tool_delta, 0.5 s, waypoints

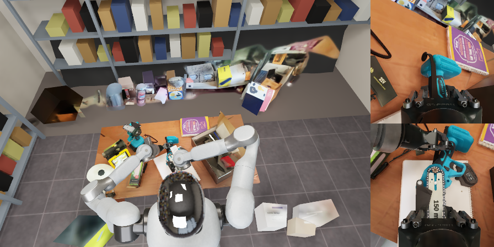R -76 1277 534, -15 95 28, 88 0 47, 36. L -130 1339 713, 46 70 54, 81 -58 6, 39. Camera 1393, -1 83 56, 100 1 0

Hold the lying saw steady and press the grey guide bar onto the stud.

R500500501500500500514 L501500499500500500524
